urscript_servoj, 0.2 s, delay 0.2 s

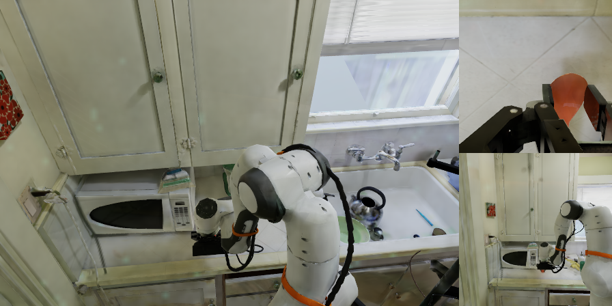R joints -8 12 1 -146 -67 172 92, 486 -14 60, 28 -17 -94, 55 84 1, 32. Camera -132 365 1077, 62 -49 -61, -62 -78 0
servoj([-0.1398, 0.2101, 0.0197, -2.5401, -1.1696, 2.9997, 1.6004])
rq_move(161)

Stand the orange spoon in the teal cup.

servoj([-0.1479, 0.1847, 0.0299, -2.5576, -1.1601, 2.9835, 1.5899])
rq_move(254)
